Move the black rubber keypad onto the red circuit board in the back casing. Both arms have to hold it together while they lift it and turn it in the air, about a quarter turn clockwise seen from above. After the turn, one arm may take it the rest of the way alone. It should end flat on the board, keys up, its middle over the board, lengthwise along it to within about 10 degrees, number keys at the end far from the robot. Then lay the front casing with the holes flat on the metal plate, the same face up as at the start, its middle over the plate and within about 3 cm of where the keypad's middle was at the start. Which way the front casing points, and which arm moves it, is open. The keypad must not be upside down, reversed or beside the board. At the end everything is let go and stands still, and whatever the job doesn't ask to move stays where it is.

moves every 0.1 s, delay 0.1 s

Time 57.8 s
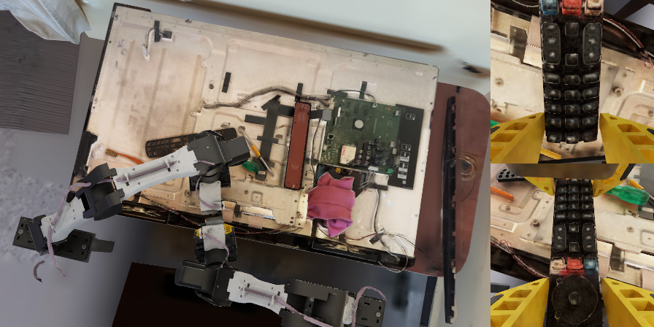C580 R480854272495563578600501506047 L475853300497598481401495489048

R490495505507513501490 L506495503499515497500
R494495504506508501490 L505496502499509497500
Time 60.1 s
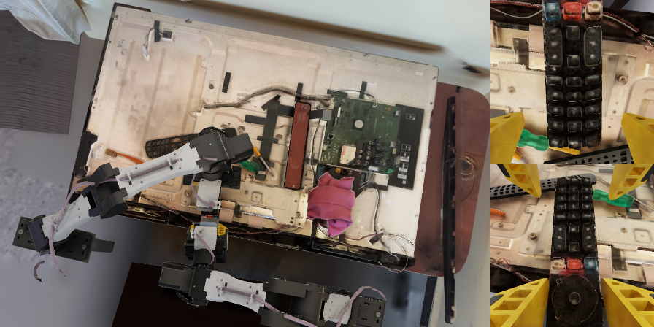C580 R478853274507558581600500492047 L477850301497598480400498506089

L497466499502499495500
R504500500 L492468499500491497500
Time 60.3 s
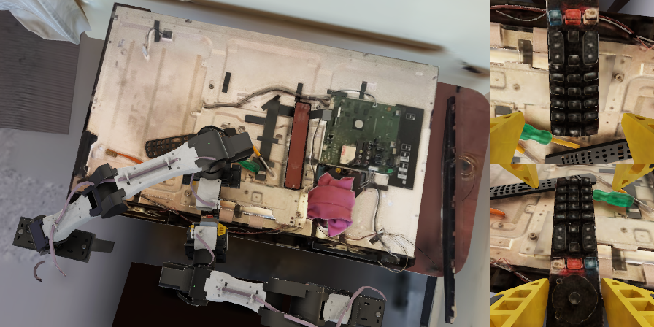C580 R478853274507558581600500492047 L477847301497598480400498506089

R508499501 L488465500499484498500
R522498504 L481466507497472497500
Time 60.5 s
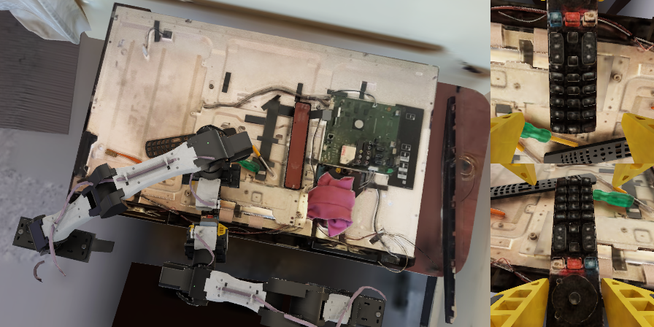C580 R477853274507558582600500492047 L477846301498598479400499503089

R537496507499501499490 L476471513496462497500
R554492521497502500490 L478480522496455495500
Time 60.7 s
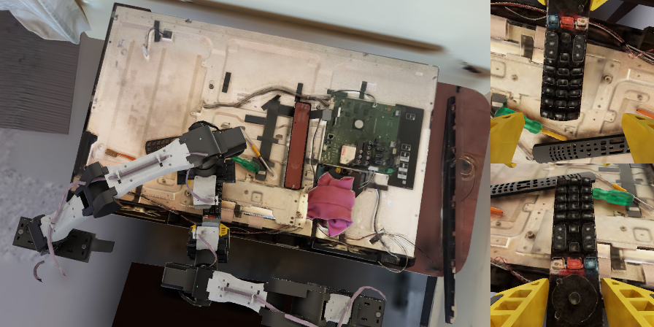C580 R480854274506557582600500492047 L473843302501597478401499489089

R563490533496503501490 L481486526495450495500
R566493544494502499490 L483493527494448495500
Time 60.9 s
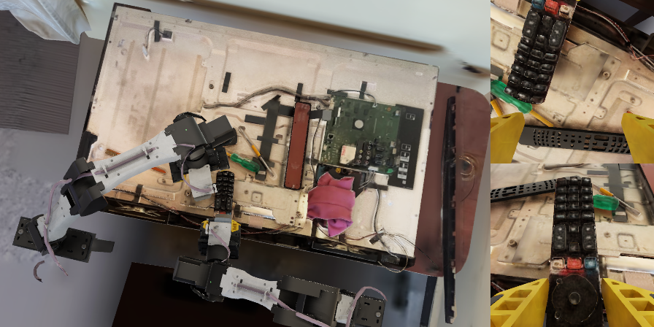C580 R489852278507558581599503489047 L470842307510597478406502467089

R562498548493500496490 L484496526493448496500
R557502549491498495490 L484497526492447496492
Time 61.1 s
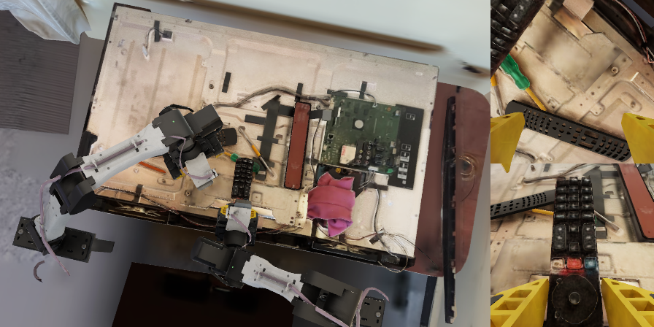C580 R500850287509559580599506484047 L467843312518596481418504444089

R555505548490496494490 L486496527492447495492
R553505548490495496490 L486497527492446495488
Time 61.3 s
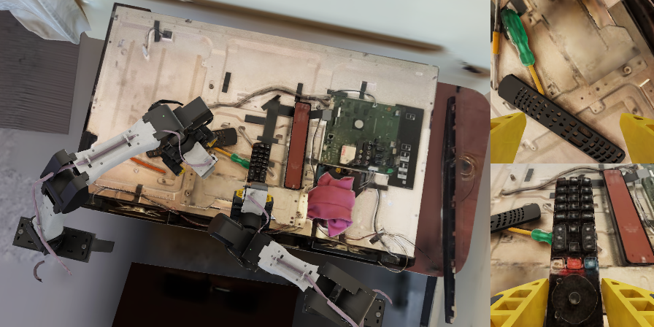C580 R510850297513561579598505480047 L466845317525595484435505424084

R550505547491494497490 L486498527492446495491
R545505543492493498490 L486501523493449495487
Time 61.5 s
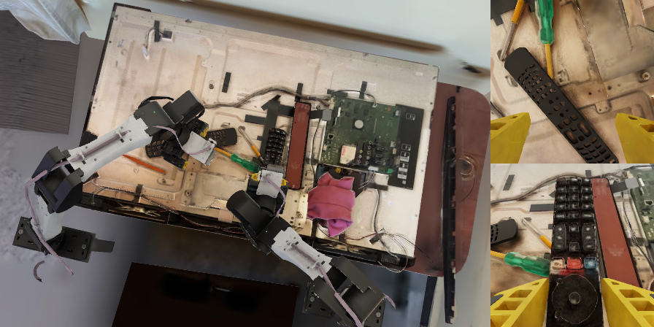C580 R520850307515563576597503478047 L464847322532594489458504410076

R539505539493493499490 L487504520493452495491
R529509534494492499490 L489505512494459497500
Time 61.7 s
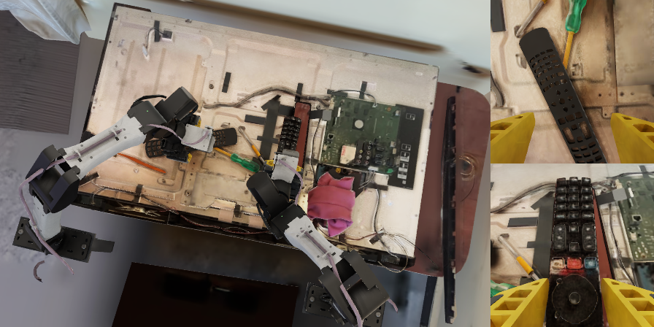C580 R529850315517565574597502477047 L463850326537593495481502402067

R520512532496492500490 L491504507496465498500
R508518523497492501490 L493498503498476499500
